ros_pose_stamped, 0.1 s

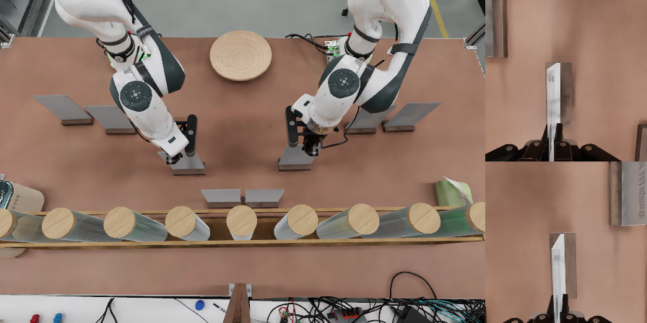R 535 -202 212, 0 4 -100, 100 1 0, 7. L 506 233 212, 0 -3 -100, -100 -4 0, 7. Camera 874 19 1046, -35 0 -94, -1 100 0
right_pose: {position: {x: 0.5351, y: -0.2019, z: 0.2119}, orientation: {x: -0.703, y: -0.711, z: -0.014, w: 0.014}}
right_gripper: {position: 0.0071}
left_pose: {position: {x: 0.5055, y: 0.2328, z: 0.2117}, orientation: {x: 0.722, y: -0.692, z: 0.010, w: 0.010}}
left_gripper: {position: 0.0072}

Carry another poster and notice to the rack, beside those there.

right_pose: {position: {x: 0.5767, y: -0.2131, z: 0.2139}, orientation: {x: -0.700, y: -0.715, z: 0.004, w: 0.001}}
right_gripper: {position: 0.0002}
left_pose: {position: {x: 0.5507, y: 0.2429, z: 0.2148}, orientation: {x: 0.713, y: -0.701, z: 0.000, w: 0.001}}
left_gripper: {position: 0.0000}
